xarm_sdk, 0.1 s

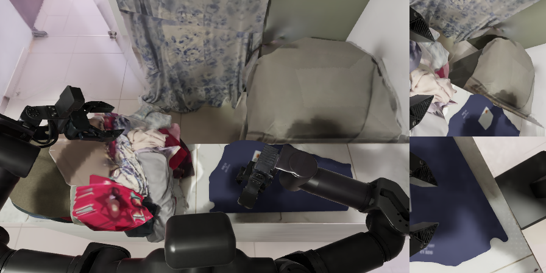R 306 -179 121, 3 6 -100, 46 89 7, 54. L 438 254 379, 43 -58 -69, -88 -45 -16, 77. Camera 20 -28 1103, 45 1 -89, 0 -100 -1
right.set_servo_cartesian([305.8, -178.8, 121.4, 176.1, -0.3, 152.6])
right.set_gripper_position(445)
left.set_servo_cartesian([438.3, 253.5, 379.3, -166.9, -44.8, -72.2])
left.set_gripper_position(637)

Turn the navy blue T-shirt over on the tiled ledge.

right.set_servo_cartesian([294.6, -222.5, 129.4, 174.8, 0.0, 143.6])
right.set_gripper_position(443)
left.set_servo_cartesian([439.2, 184.6, 368.6, -167.9, -41.5, -77.0])
left.set_gripper_position(593)
